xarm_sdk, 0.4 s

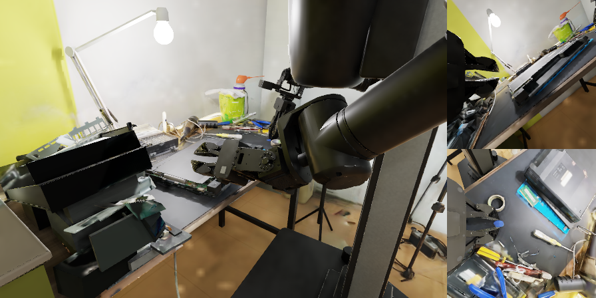R 240 -225 13, 22 20 -95, 69 -72 1, 20. L 209 289 114, 94 -23 -24, -6 61 -79, 14. Camera -164 714 361, 53 -76 -37, -82 -57 0
right.set_servo_cartesian([239.7, -224.8, 12.9, 179.6, -17.6, 43.7])
right.set_gripper_position(183)
left.set_servo_cartesian([209.4, 288.6, 113.8, -107.2, 34.3, -113.7])
left.set_gripper_position(130)

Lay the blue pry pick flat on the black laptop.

right.set_servo_cartesian([239.9, -216.1, 70.0, 180.2, -17.2, 44.9])
right.set_gripper_position(74)
left.set_servo_cartesian([209.4, 288.8, 113.9, -107.2, 34.3, -113.7])
left.set_gripper_position(132)
